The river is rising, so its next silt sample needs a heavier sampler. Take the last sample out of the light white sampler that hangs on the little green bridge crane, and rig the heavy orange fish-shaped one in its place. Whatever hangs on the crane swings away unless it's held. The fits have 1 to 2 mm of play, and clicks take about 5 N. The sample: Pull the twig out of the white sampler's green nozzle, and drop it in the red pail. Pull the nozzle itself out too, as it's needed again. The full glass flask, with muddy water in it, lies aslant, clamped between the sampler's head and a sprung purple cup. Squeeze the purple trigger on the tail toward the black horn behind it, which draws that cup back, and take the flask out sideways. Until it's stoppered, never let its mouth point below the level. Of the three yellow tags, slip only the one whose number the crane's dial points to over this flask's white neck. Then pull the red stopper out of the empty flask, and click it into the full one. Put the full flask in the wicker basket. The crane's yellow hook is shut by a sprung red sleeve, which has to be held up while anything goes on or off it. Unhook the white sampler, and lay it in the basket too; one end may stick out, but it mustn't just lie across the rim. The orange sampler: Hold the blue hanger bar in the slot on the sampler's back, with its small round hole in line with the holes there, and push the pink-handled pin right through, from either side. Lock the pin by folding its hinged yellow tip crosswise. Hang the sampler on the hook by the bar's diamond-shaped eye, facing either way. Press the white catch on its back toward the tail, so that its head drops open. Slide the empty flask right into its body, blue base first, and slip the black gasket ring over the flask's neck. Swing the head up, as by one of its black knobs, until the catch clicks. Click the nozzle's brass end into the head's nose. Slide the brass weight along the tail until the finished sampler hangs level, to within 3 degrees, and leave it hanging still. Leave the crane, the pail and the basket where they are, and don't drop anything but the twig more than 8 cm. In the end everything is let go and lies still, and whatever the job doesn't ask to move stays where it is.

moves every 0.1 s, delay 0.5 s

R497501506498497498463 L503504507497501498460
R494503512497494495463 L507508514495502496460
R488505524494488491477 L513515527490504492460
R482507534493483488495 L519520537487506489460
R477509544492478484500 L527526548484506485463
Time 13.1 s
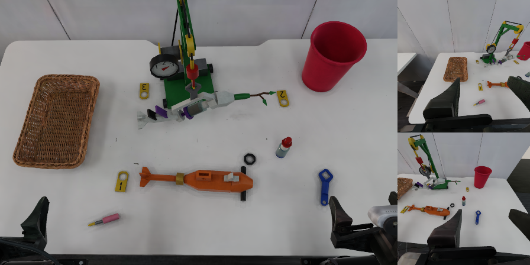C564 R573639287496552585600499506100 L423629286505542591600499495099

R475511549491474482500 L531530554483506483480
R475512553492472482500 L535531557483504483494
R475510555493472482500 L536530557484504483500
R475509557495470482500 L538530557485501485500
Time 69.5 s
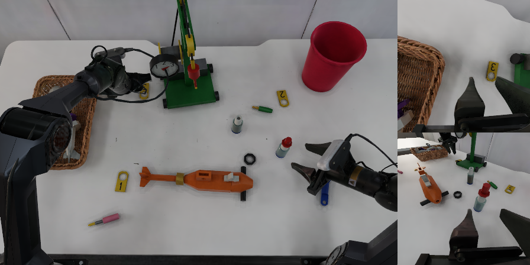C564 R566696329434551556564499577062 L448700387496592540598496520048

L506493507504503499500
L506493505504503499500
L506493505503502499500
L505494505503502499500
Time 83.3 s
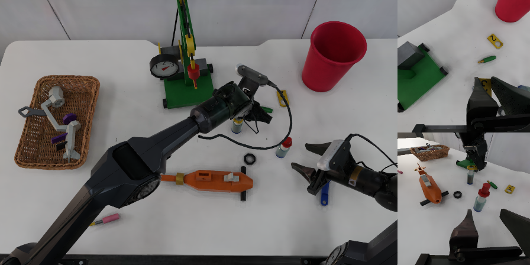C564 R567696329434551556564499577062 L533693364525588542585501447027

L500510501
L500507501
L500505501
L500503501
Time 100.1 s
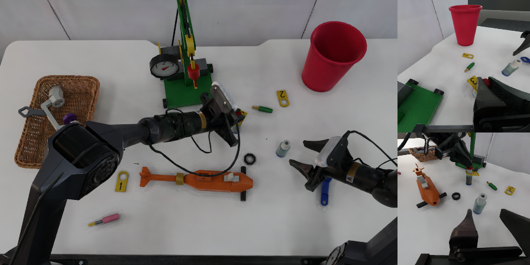C564 R566696332434551556564499577062 L529689357576551540546501411015

R515512495480526483500 L489464480499491507490
R516512493479527483500 L480462465497488511490
R517510491478528484500 L462464460496489507490
R517508489477528485500 L449466463496490502490
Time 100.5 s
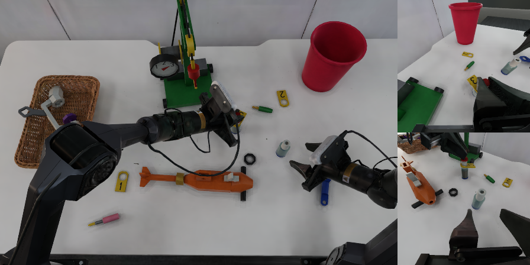C564 R567698331447563557573499569062 L528689356575553539547500412015

R517505489475527488500 L442467491499488499490
R516501489474524490500 L440466520502485498490
R514499487472523494500 L440467541504483499490
R514497485471522497500 L440469548505482500490
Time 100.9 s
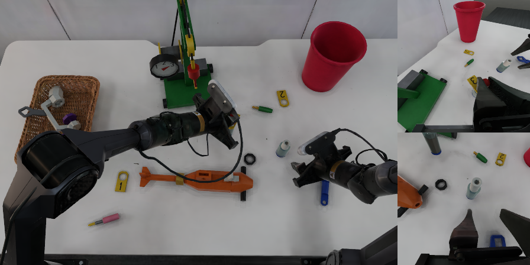C564 R571702329477583551587495548062 L522679349566561544555502416015

R512497483469520501500 L437473544505484501490
R509497479468520505500 L435475541505486501490
R509496478467520507500 L432478537505487499490
R509495478467520507500 L430483534505489498490
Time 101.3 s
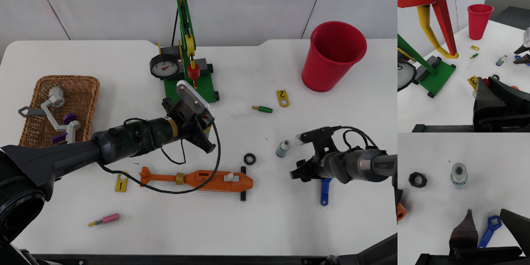C564 R577703324502596528597492523062 L504669347559562552566500425015

R507494480470518507500 L430488529505490496490
R506494482473516507500 L429492526504490496490
R504495486479512506500 L429495522504490497490
R502495490484510505500 L428496520503490498490
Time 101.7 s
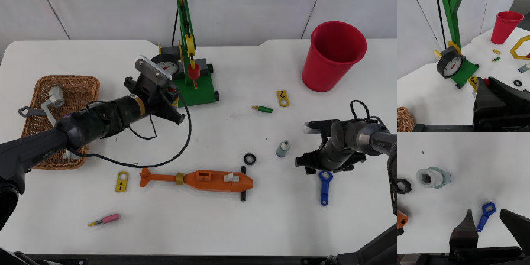C564 R581702321506600500600494504062 L485663360549560563578503437015

R499497494491506503500 L427500517503490499490
R497499497495503502500 L427504516502490499490
R497500499497502502500 L428505515501490499490
R497500500498502502500 L430504515501490499490
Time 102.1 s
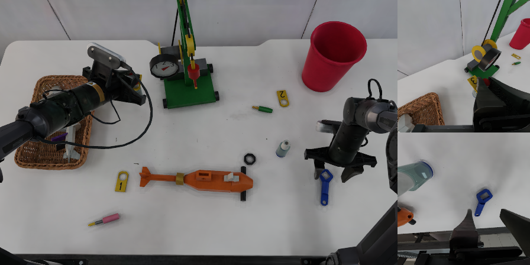C564 R585700315495593464599499483062 L457661372540556573587502451015

R497500500 L444507513502492499490
R497500501 L458512510502494499490
R498500500 L476520507502497500490
L490523506
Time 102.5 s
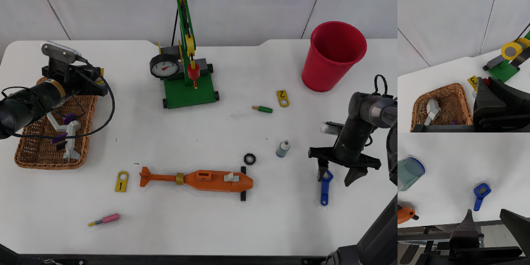C564 R586699313491589456598499479062 L432662377531554579593500464015

L497526505
L500528503
L501527502
L501523502
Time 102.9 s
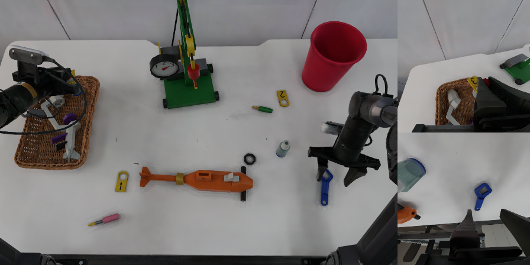C564 R586699313489589455597500477062 L413668380523554581596499473015

L501513502
L501504502
L502498502
L502497501
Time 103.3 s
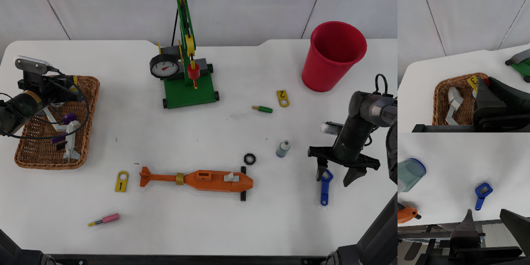C564 R586699313489588455597500477062 L411677381523553582596499473015

L502497501
L502497501
L502498501
L501498501
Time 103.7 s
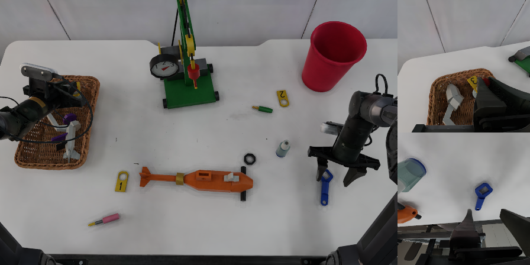C564 R586699313489588455597500477062 L411683381523553582596499473015

L501498501
hold
L500501500
L500504500
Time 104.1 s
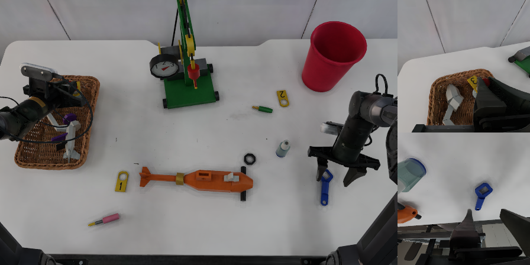C564 R586699313489588455597500477062 L411683381523553582596499473015

L500506500
L500509500
L500510500
L500509499
L500509499
L500509499
L500509498
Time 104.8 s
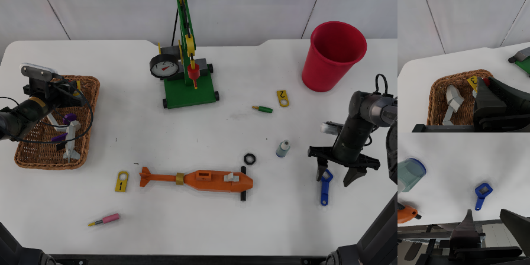C564 R586699313489588455597500477062 L411683382523552582596500473015

L500509498
L499509497
L499509497
L499509497
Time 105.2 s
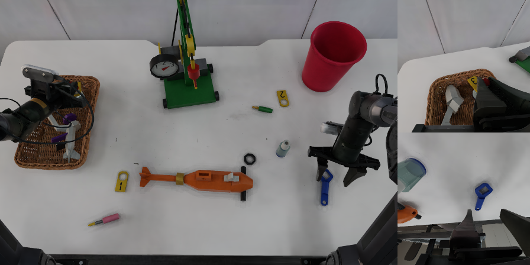C564 R586699313489588455597500477062 L411684382523551583596500473015

L500509497
L500500500500500500490
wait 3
R499509499500499500474 L500501500500500500540
R498517498500499500474 L500501500500500500540
R498523498500499499487 L499493494500500500538
R498525497 L497482490501500500518
R498523496 L501477482499501503505
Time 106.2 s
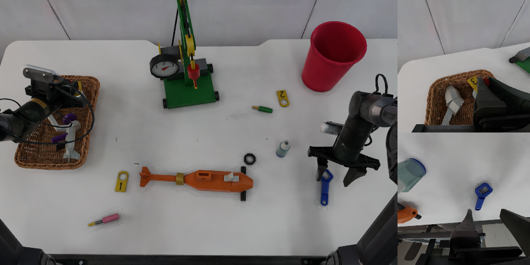C564 R586699313489588455597500477062 L412684382524550583596500473015

R498520495 L504476477498502507500
R499513497 L517490469493504514500
R500507498 L529503464488507520500
R500504499 L539513457484511525500
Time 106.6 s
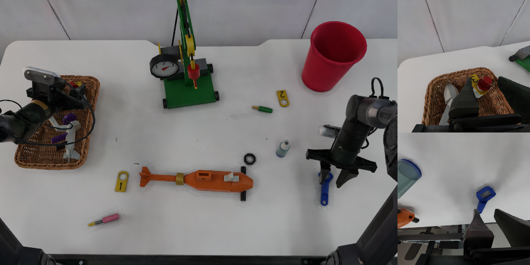C564 R585704312489588454597500477037 L412685381524551582596499473059

R500503499 L541515452483513526500
R500502499 L538514448482514526500
R500502498 L536513446481514525500
R500502499 L531513443480515523500
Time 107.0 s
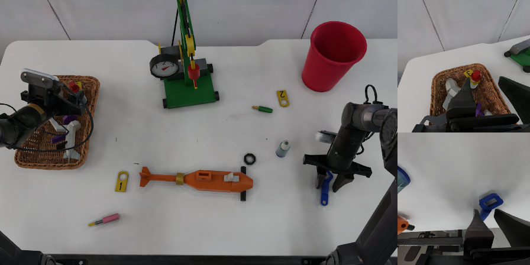C564 R585709311488588454597500476037 L414681372521558579595506471061

L527513440479516522500
L522515436477517521500
L519516433475517520500
L515515432475516519500
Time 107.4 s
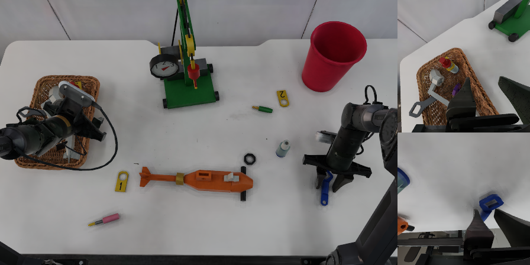C564 R585709311488588454597500476037 L428687356512578561584524452061

L512513432475516519500
L511510432475516518500
L510509431474516518500
L507508436476515517500
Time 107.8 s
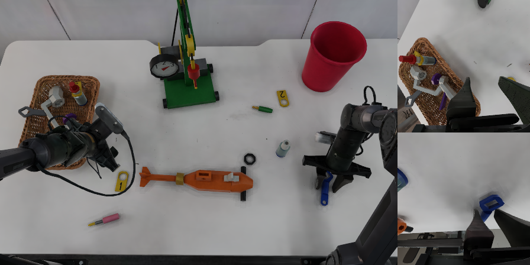C564 R585710311489588455597500477037 L437693335500592538566528431061

L506505443478514515500
L505502458484510511500
L505500470488508508500
L503499484493505504500
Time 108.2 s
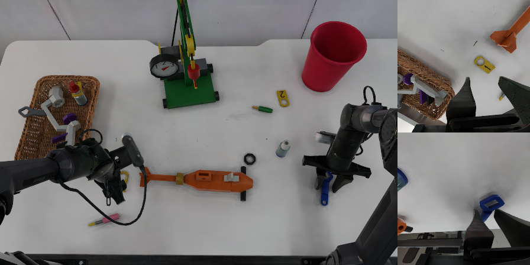C564 R585710311489588455597500477037 L443697314485598513546518413061

L502498493497503502500
L501498499
L501498500
L501498500
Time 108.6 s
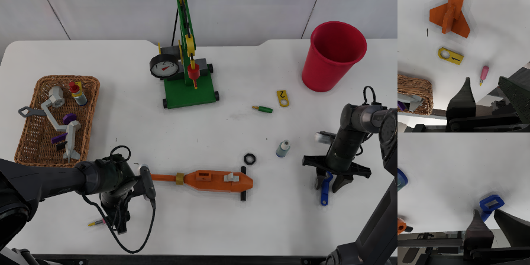C564 R585710311489588455597500477037 L444700296470595493532503405061

L501498500
hold
hold
hold
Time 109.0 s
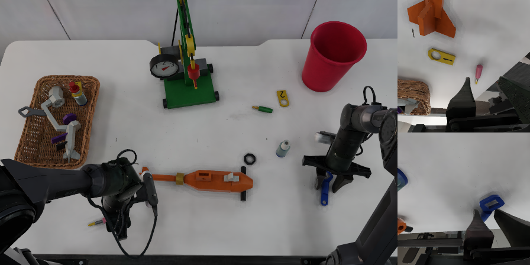C564 R585710311489588454597500477037 L445700293468594490529500404061

hold
hold
R500500500500500500464 L498509500500500500474
R500500500500500500464 L496517499500499500474
R500500500500500500479 L495523499501499500487
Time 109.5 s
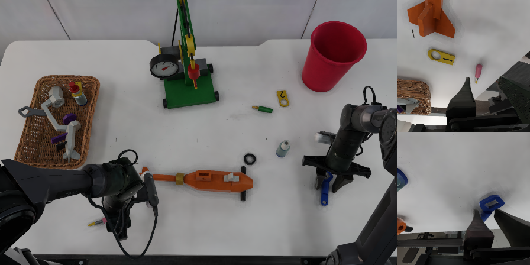C564 R585710311489588454597500477037 L445699293467594490528500404061

R500500500500500500483 L493525499
R499490500500500500483 L493523499
R498481500501500501483 L494521499
R486474504507500502490 L495514500
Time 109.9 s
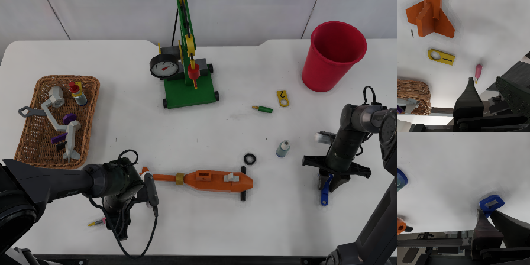C564 R585710311489588454597500477020 L445700293467594490528499404043

R473471507513501503490 L496508500
R454475512522501505490 L497504500
R441481519530502507490 L496503499
R436484524536503507490 L496502499
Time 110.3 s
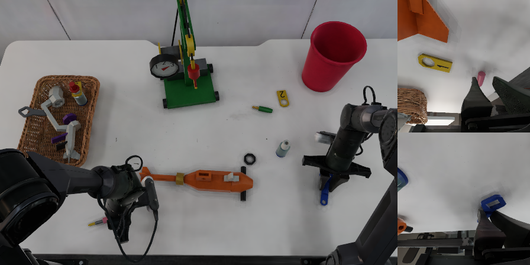C564 R585709311489589455597500477018 L444707292467594490528500404036

R436484527538504508490 L496502499
R440481529539504508490 L497502499
R443479530539504508490
R447475531540505506490
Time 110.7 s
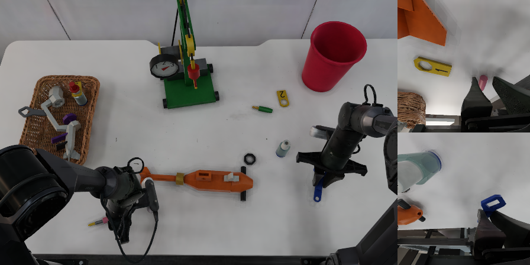C564 R576701312487594469597506478018 L444710292467594491528500404036

R450472531540505505490
R453470527535505507490
R464472519528506503490
R461469514529507500490
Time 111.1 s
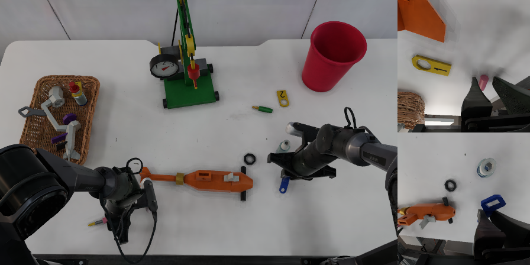C564 R554697318479598506596522482018 L443710292467594491528500404036

R453465504533509496490
R446462497537511494490
R451465486533513492490
R454465480529513493490
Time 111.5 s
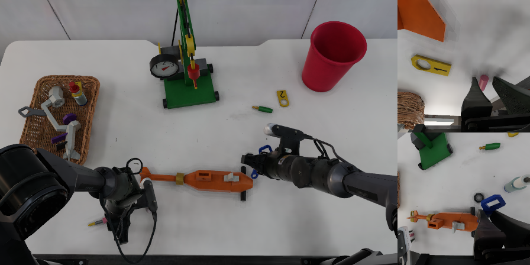C564 R537691324474586543594533491018 L443710292467594491528500404036

R466476479522512493490
R476488481516511494490
R488500489509508495490
R495506495506506497490
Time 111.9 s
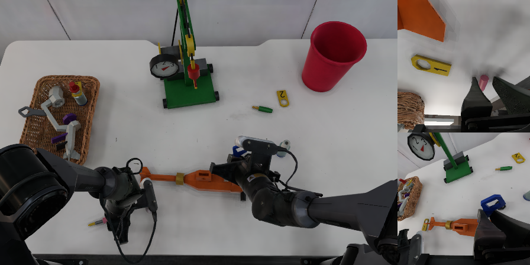C564 R519682323479567571595533497018 L443710292467594491528500404036

R499503499503504499490
R500499501502503501490
R500497502
R500497502
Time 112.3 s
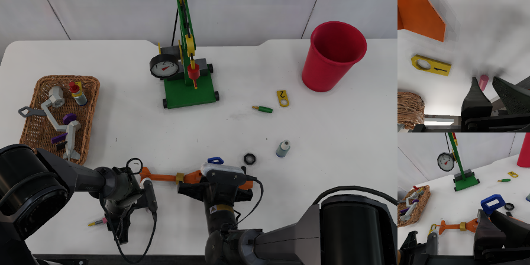C564 R506677316491550586596526495018 L443710292467594491528500404036

R500497501
R500497501
R500497502
R500497501
